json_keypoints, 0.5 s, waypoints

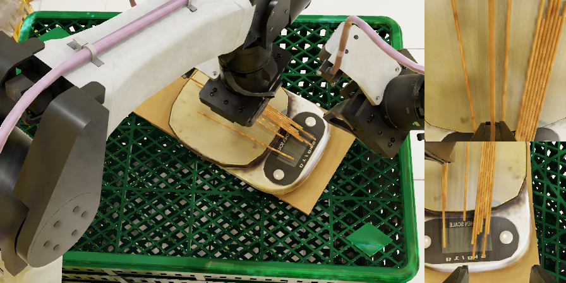R 291 -113 135, 34 53 -78, 84 -55 -1, 32. L 310 -1 94, 2 -1 -100, 85 -53 2, 2. Camera -1 -7 737, 38 7 -92, 3 -100 -6
{"right": {"points": [250.8, -177.0, 228.2, 269.7, -98.8, 135.4, 313.1, -127.3, 134.8]}, "left": {"points": [307.7, 0.3, 214.0, 319.0, -6.9, 94.2, 300.4, 4.8, 93.8]}}

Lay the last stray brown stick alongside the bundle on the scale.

{"right": {"points": [250.7, -177.0, 228.2, 269.4, -98.7, 135.4, 313.3, -127.4, 134.8]}, "left": {"points": [306.7, 1.5, 210.4, 314.9, -3.9, 90.4, 297.0, 7.1, 90.5]}}
